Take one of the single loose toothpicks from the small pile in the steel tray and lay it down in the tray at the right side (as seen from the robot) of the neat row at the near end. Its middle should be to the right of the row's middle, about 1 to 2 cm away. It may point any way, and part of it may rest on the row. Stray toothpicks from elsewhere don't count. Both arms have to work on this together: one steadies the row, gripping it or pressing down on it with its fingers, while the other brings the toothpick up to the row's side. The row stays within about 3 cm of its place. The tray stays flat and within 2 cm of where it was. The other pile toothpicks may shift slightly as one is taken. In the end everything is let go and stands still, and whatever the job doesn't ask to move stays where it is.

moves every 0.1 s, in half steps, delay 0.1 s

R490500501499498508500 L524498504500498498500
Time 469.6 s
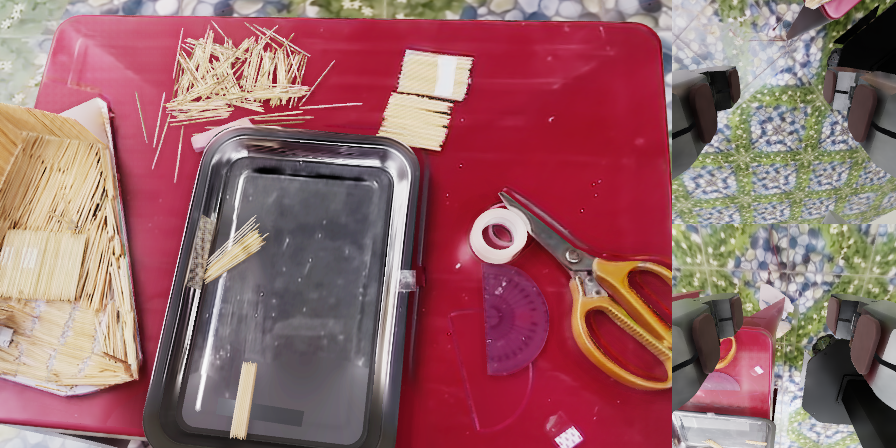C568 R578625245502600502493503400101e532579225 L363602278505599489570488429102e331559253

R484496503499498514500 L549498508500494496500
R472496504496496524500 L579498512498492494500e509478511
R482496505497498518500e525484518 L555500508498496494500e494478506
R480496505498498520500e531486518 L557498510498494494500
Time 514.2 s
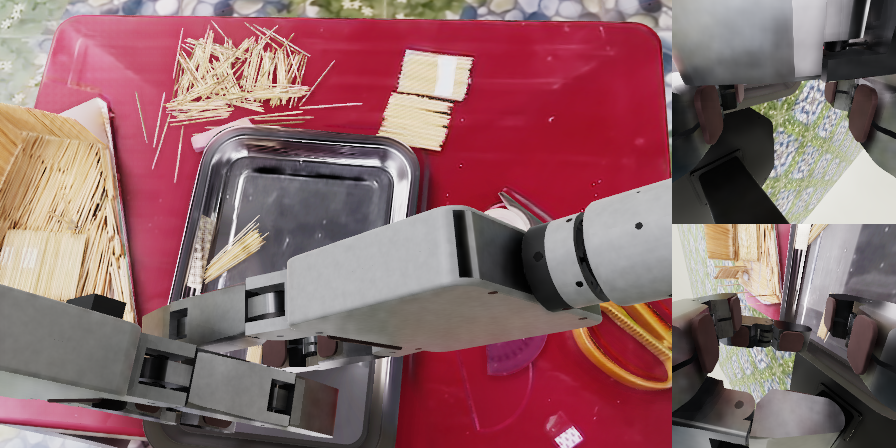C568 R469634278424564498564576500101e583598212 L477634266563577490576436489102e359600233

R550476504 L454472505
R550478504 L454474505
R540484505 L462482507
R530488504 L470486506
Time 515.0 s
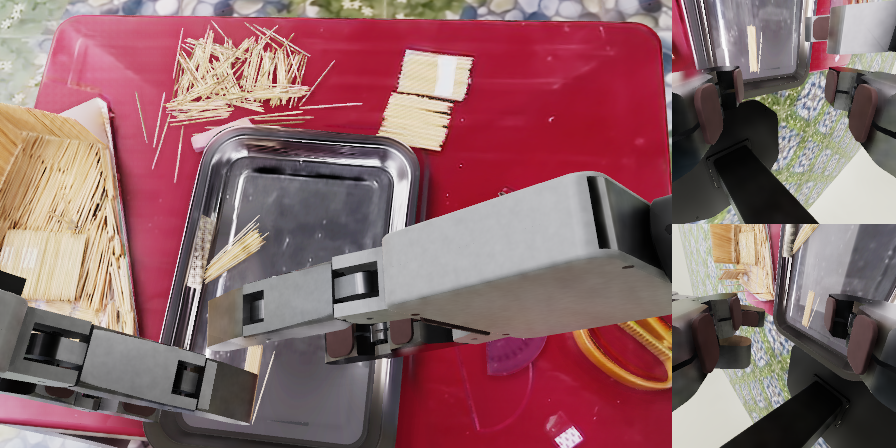C568 R482628279424564499564576500101e590595213 L464627268563577489576436490102e344592239

Le514510495
Le512508495
Le512508495
Le512510495
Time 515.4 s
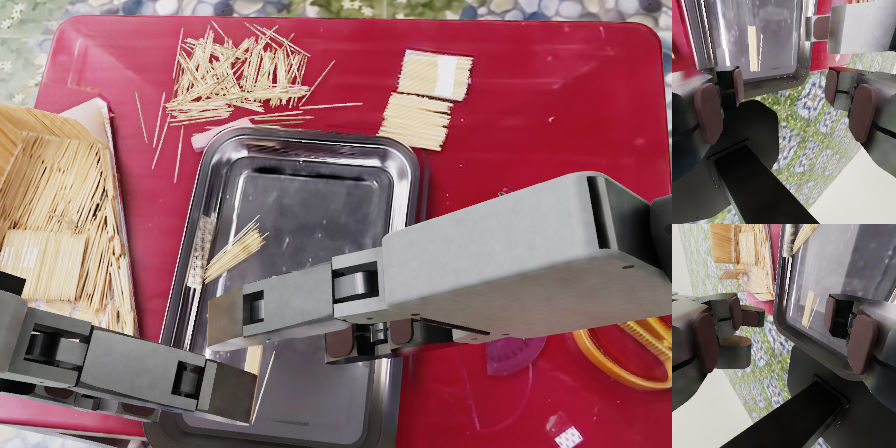C568 R482628279424564499564576500101e590595213 L464627268563577489576436490102e344592239

Le514510495
Le514510493
Le514510493
Le514510493
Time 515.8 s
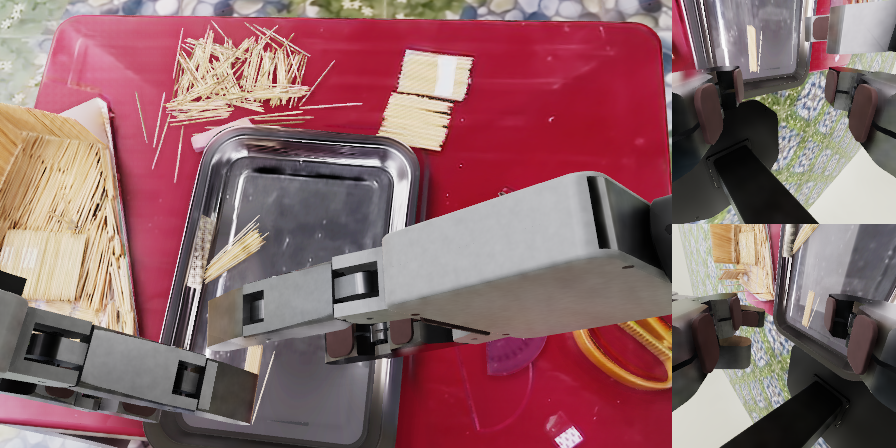C568 R482628279424564499564576500101e590595213 L465627268563577489576436490102e344592239

Le514510493
Le514510493
Le514510493
Le514510493
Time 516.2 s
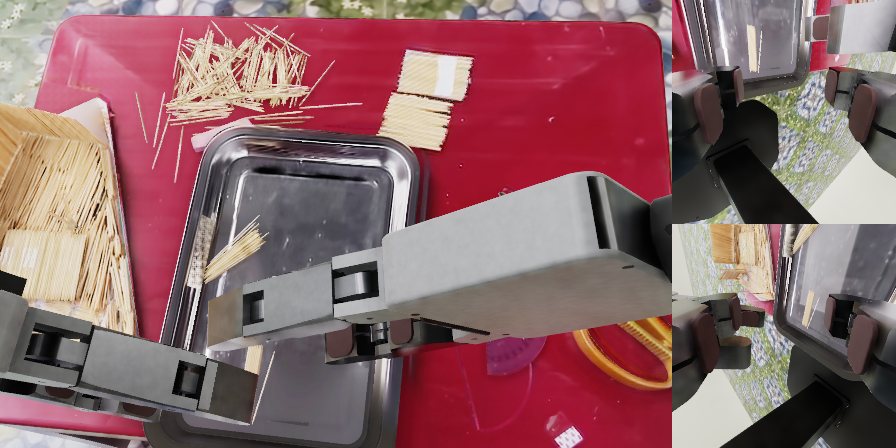C568 R482628279424564499564576500101e590595213 L465627268563577489576436490102e344592239

Le514510493
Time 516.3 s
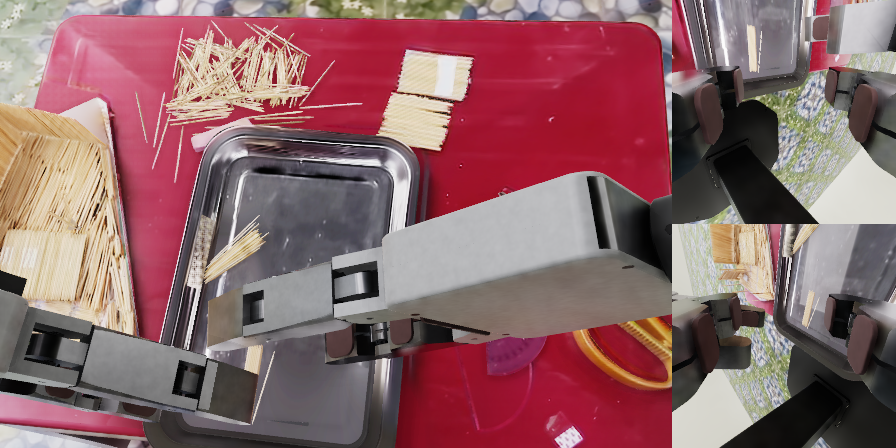C568 R482628279424564499564576500101e590595213 L465627268563577489576436490102e344592239

done
